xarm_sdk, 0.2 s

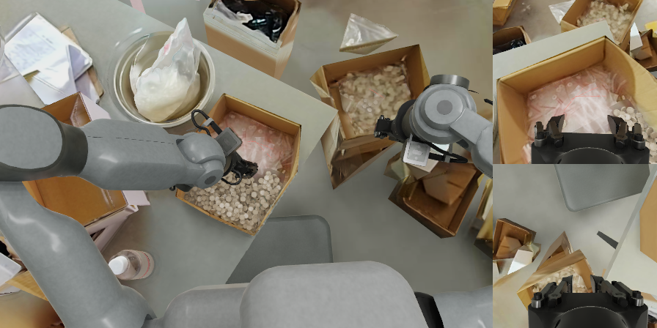R 381 -287 192, 15 0 -99, 25 97 4, 29. L 377 18 100, 26 -33 -91, -78 -62 0, 68. Camera 120 30 1228, 20 -1 -98, -6 -100 0
right.set_servo_cartesian([380.8, -287.0, 192.1, 177.7, 8.0, 165.0])
right.set_gripper_position(273)
left.set_servo_cartesian([377.5, 18.0, 100.1, -179.8, -24.9, -51.5])
left.set_gripper_position(645)

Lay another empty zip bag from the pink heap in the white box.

right.set_servo_cartesian([380.7, -286.9, 192.1, 177.6, 8.0, 165.0])
right.set_gripper_position(264)
left.set_servo_cartesian([377.2, 1.1, 71.7, -179.9, -25.0, -50.9])
left.set_gripper_position(652)
